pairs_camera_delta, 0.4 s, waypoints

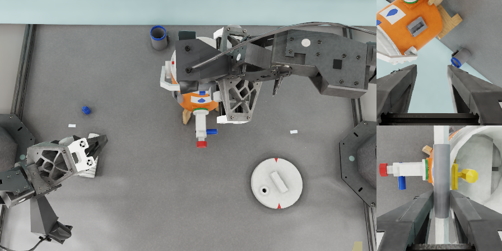R 43 -72 614, -38 10 92, -3 -99 10, 13. L -163 31 601, 63 -31 72, -71 15 69, 28. Camera 810, 0 -28 -96

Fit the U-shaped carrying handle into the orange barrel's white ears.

R: position x=-2 y=-41 z=-11 rotation rx=-9.8 ry=+1.0 rz=+0.1 grip=-2 | L: grip=-1
